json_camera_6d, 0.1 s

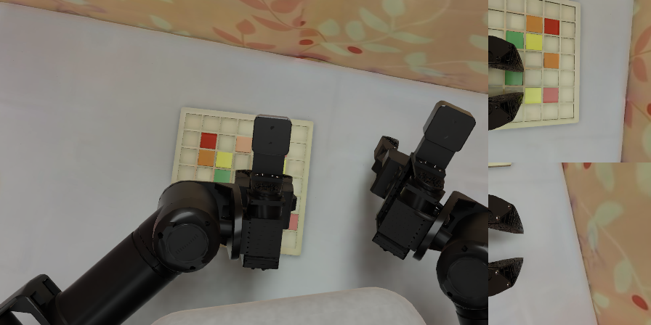R 248 -19 966, 23 -33 92, 90 43 -8, 33. L 30 22 995, 4 -24 97, 99 11 -2, 28. Camera 1013, 0 -19 -98
{"right": {"position": [0.248, -0.019, 0.966], "rotation": [0.370, -0.841, -0.394, 0.899, 0.431, -0.076], "gripper": 0.033}, "left": {"position": [0.030, 0.022, 0.995], "rotation": [0.107, -0.964, -0.244, 0.993, 0.115, -0.016], "gripper": 0.028}}

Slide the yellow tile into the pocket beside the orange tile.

{"right": {"position": [0.248, -0.019, 0.966], "rotation": [0.371, -0.841, -0.395, 0.899, 0.432, -0.076], "gripper": 0.034}, "left": {"position": [0.041, 0.013, 0.995], "rotation": [0.107, -0.964, -0.242, 0.993, 0.115, -0.023], "gripper": 0.025}}
